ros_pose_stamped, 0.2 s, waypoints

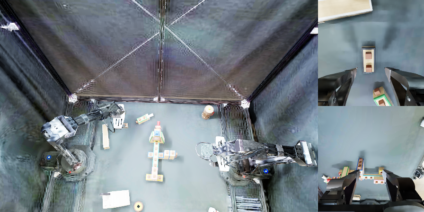R -2 -258 268, 0 32 -95, -100 -1 0, 47. L 248 224 55, 3 -1 -100, 100 2 3, 52. Camera -220 6 1246, 44 0 -90, 3 -100 2
right_pose: {position: {x: -0.0018, y: -0.2583, z: 0.2684}, orientation: {x: -0.702, y: 0.694, z: 0.114, w: 0.112}}
right_gripper: {position: 0.0469}
left_pose: {position: {x: 0.2482, y: 0.2237, z: 0.0551}, orientation: {x: 0.698, y: 0.716, z: 0.007, w: 0.016}}
left_gripper: {position: 0.0517}

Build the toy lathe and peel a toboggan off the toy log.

right_pose: {position: {x: -0.0023, y: -0.2536, z: 0.2643}, orientation: {x: -0.700, y: 0.699, z: 0.105, w: 0.104}}
right_gripper: {position: 0.0479}
left_pose: {position: {x: 0.2441, y: 0.2276, z: 0.0334}, orientation: {x: 0.698, y: 0.716, z: 0.007, w: 0.003}}
left_gripper: {position: 0.0515}
